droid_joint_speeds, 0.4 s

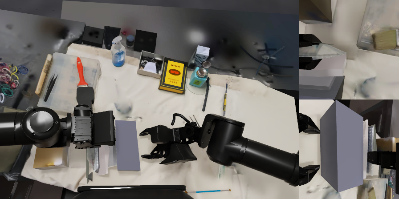R joints -36 -67 76 -128 -30 23 31, 262 -80 40, -4 70 -71, 100 5 -1, 69. L joints -75 49 -105 -130 156 1 78, 278 97 68, -1 0 -100, 5 -100 0, 25. Camera 150 6 846, 33 -14 -93, -4 -99 13

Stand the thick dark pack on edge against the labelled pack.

[-0.01, -0.01, 0.00, 0.00, 0.00, 0.00, 0.01, 0.35, -0.05, -0.06, -0.09, 0.03, 0.01, -0.05, -0.06, 1.00]
